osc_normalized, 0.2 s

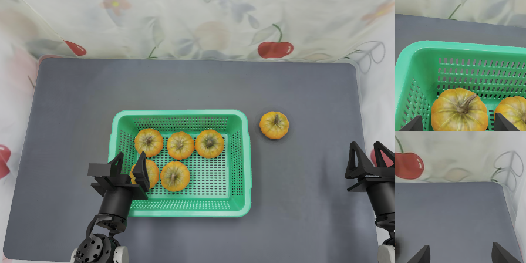R 455 -239 160, 94 3 -33, 2 -100 -2, 47. L 418 283 135, 90 -4 -44, 1 -99 11, 53. Camera 362 110 672, 22 4 -97, 4 -100 -3

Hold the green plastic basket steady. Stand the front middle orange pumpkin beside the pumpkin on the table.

[0.000, 0.000, 0.000, 0.000, 0.000, 0.000, -0.11, -0.125, 0.198, 0.006, -0.112, 0.079, -0.001, -0.25]
